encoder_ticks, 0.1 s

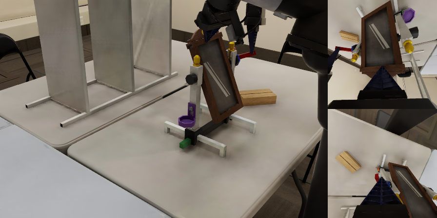R joints -104 -74 90 -105 -118 73 122, 333 -166 267, -20 15 -97, -28 94 21, 0. L joints -107 61 -78 -124 -105 -65 14, 400 8 330, 42 -26 -87, 38 92 -9, 0. Camera -206 912 640, 58 -68 -45, -76 -65 0
865,1210,3076,852,710,2883,3440,0,833,2739,1159,641,859,1311,2203,0

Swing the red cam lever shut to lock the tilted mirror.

869,1194,3075,842,715,2874,3433,0,833,2739,1159,641,859,1311,2203,0
